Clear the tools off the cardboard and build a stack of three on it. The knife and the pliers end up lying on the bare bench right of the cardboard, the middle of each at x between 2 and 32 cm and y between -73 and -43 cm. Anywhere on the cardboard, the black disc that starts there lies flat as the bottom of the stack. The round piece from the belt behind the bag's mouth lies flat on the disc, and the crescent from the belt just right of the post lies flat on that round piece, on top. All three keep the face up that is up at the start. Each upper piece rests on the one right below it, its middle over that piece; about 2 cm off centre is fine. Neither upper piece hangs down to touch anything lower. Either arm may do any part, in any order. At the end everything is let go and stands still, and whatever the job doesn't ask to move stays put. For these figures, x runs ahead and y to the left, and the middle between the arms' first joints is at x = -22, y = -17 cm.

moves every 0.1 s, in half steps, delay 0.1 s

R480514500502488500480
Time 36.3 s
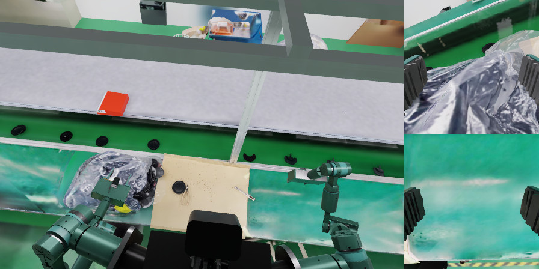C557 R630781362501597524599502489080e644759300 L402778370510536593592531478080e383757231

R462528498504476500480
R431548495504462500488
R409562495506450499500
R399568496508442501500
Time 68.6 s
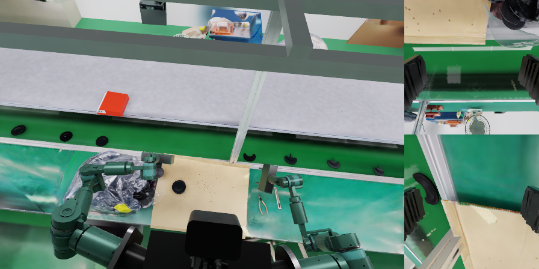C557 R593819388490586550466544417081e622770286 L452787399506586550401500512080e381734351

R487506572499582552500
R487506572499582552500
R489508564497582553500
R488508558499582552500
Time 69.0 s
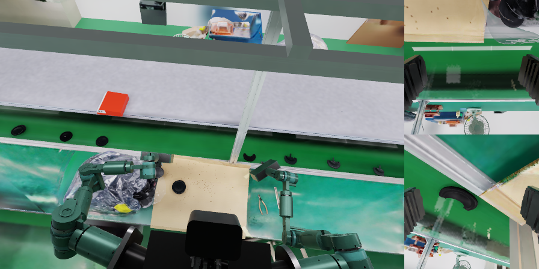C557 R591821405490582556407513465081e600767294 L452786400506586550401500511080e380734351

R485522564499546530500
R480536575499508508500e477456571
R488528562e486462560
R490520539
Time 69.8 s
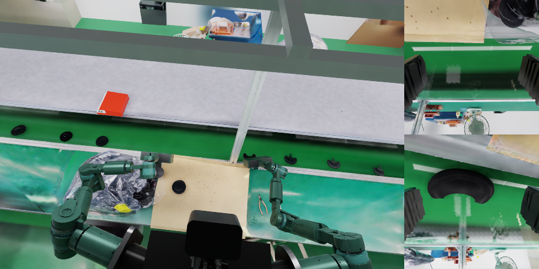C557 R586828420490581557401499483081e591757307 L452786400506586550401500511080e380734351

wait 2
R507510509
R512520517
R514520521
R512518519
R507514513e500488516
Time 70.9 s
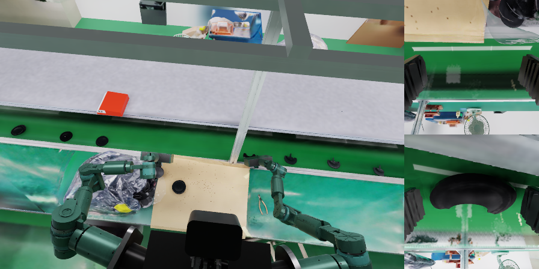C557 R588835425490581557401499483081e594753315 L452786400506586550401500511080e380734351

R500500516
R499498508
hold
hold
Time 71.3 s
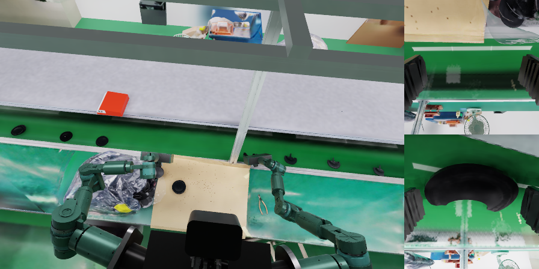C557 R589834427490581558401500483081e595751317 L452786400506586550401500511080e380734351

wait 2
R500502502
R500502504
R500502502
hold
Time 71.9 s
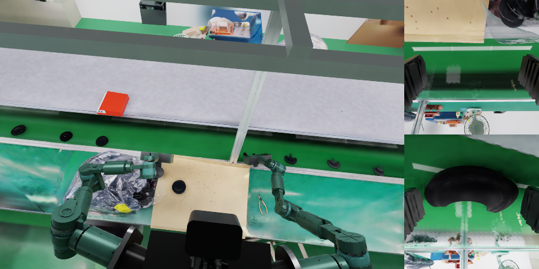C557 R588835428490581557401500483081e595751318 L452786400506586550401500511080e380734351

R500502500500500500484
R500502500500500500484
R500500500500500498486
R500500500502500498486
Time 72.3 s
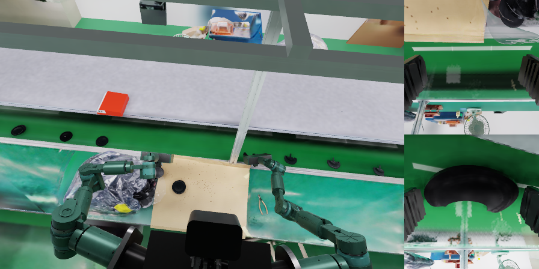C557 R589835428490581557401500483079e595751318 L452786400506586550401500511080e380734351

R500500500502500500486
hold
hold
hold
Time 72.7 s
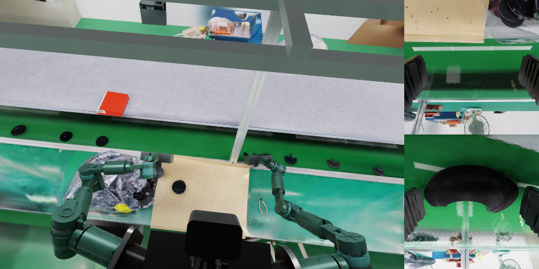C557 R589835428491581558401500484079e594752316 L452786400506586550401500511080e380734351

hold
R502476496
R505452491
R496432462500496500490
R491420435500492500490
R474452402500484500490
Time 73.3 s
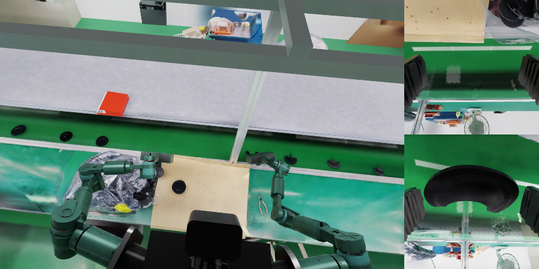C557 R590821421490581558402501481080e589757307 L452786400506586550401500511080e380734351

R462480383500476500490
R451498374498476500490
R447496381500476500490
R427496393500476500490e514536404
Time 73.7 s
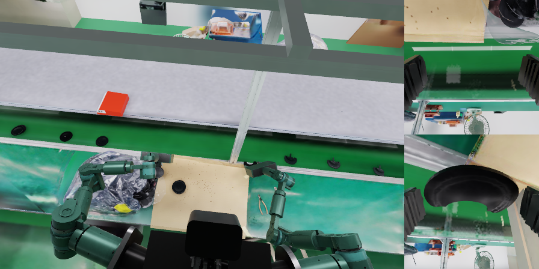C557 R581817397480580556407502464080e585765287 L452786400506586550401500511080e380734351

R412496407500478500490e519528416
R398500428502474498490
R386498448502472500490
R376498467500476500490e493498489
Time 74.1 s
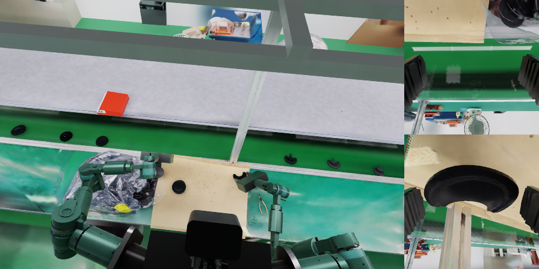C557 R563817382472580553414502450080e585769275 L452786400506586550401500511080e380734351

R377498481500480500490e495496507
R376496487502478498490
R374498487502480500490
R370496487502480500490e479484526
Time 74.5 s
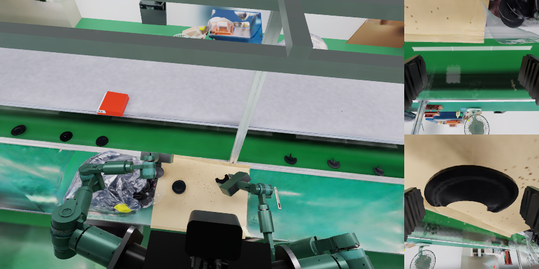C557 R533816377463580547424503435079e580766276 L452786400506586550401500511080e380734351

R372496487502480500490e486484536
R374492491504478500490
R372494489502480500490
R370492489502480500490
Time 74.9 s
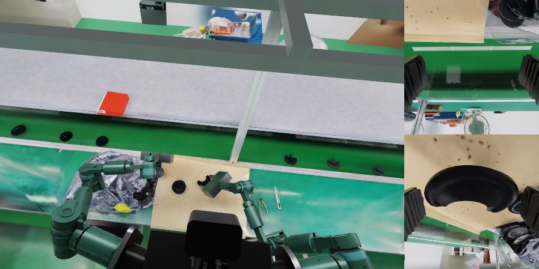C557 R506816374457580542434504425079e574761283 L452786400506586550401500511080e380734351

R372494487502480500490e470458557
R389494492502482500490e478458561
R401494494502482500490
R425492496502488500490
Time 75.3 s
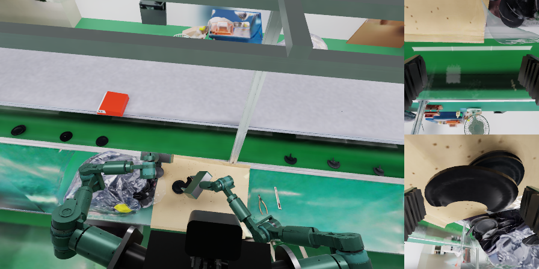C557 R482816372452580536446505416079e567752293 L452786400506586550401500511080e380734351

R447492497502492500490
R476496501
R494498501
hold
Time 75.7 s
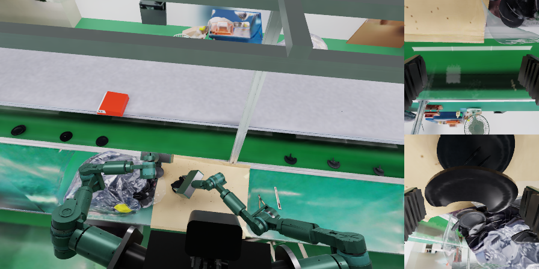C557 R475815371451580535449506414078e565747299 L452786400506586550401500511080e380734351

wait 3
R498518500
R498538502
R500540502
R500536504
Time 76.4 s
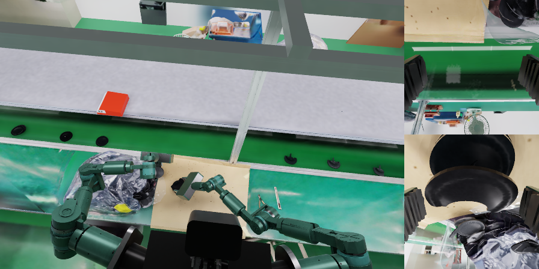C557 R475821371451580535449506414078e565746300 L452786400506586550401500511080e380734351

R500526502
R500512502
R500504500500500500514
R500502500
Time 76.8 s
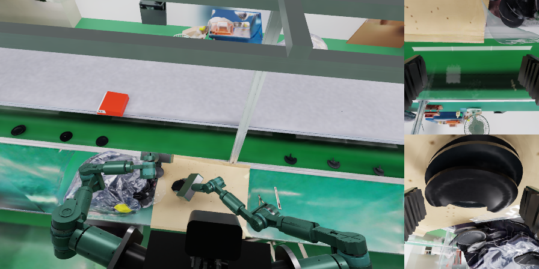C557 R475825371451580535449506414079e564744302 L452786400506586550401500511080e380734351

hold
hold
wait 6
R510478495
R521456488
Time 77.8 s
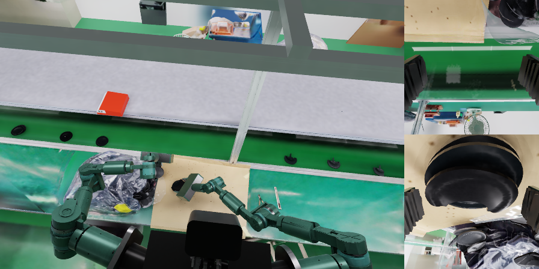C557 R475822372450579535449506414082e566746300 L452786400506586550401500511080e380734351

R534446474
R543438467
R552430460
R560424458
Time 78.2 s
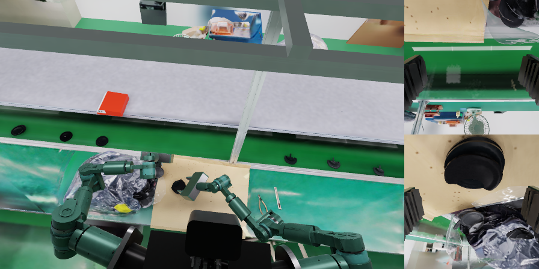C557 R484808366450579535449506414082e572755293 L452786400506586550401500511080e380734351

R547444467
R532462477
R515482488
R504496498e497502490
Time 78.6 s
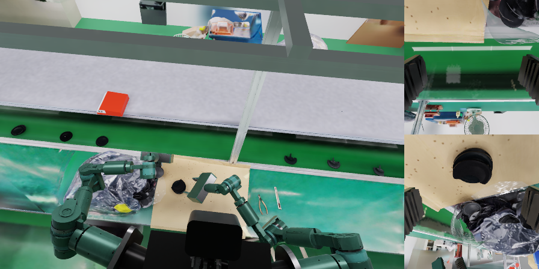C557 R491799361450579535449506414082e576760288 L452786400506586550401500511080e380734351

Re495500490
hold
hold
hold
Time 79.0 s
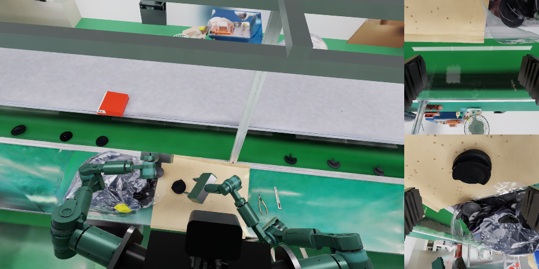C557 R491799360451580535449506414082e576760288 L452786400506586550401500511080e380734351

hold
hold
hold
hold
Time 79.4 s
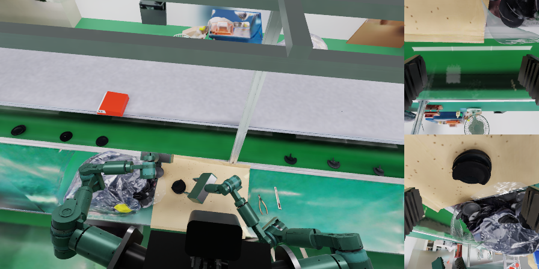C557 R491799360451580535449506414082e576760288 L452786400506586550401500511080e380734351

hold
hold
hold
hold
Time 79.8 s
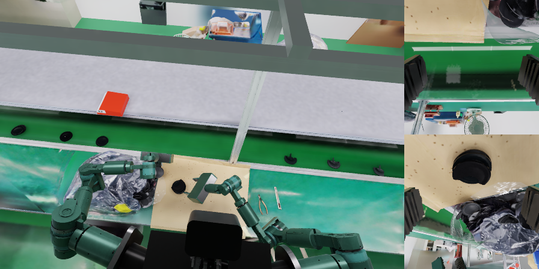C557 R491799360451580535449506414082e576760288 L452786400506586550401500511080e380734351

hold
hold
hold
hold
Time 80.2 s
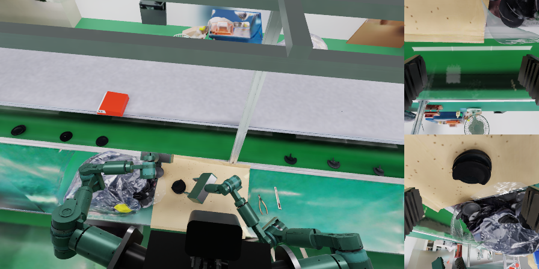C557 R491799360451580535449506414082e576760288 L452786400506586550401500511080e380734351

done
